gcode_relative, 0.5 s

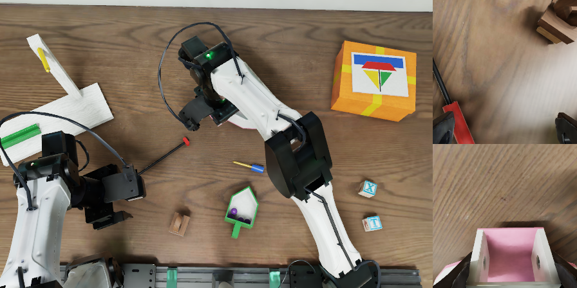R 404 15 49, 4 -7 -100, 80 60 -1, 49. L 168 220 95, 4 -43 -90, -97 -24 8, 75. Camera 27 30 892, 33 -1 -95, 1 -100 2

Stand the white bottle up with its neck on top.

T1 G91 G1 X16.2 Y-15.1 Z44.3 A10.1 B6.6 C-24.8 S5.6
T2 G91 G1 X-34.6 Y-61.5 Z-0.3 A-9.6 B-0.3 C-20.5 S75.8
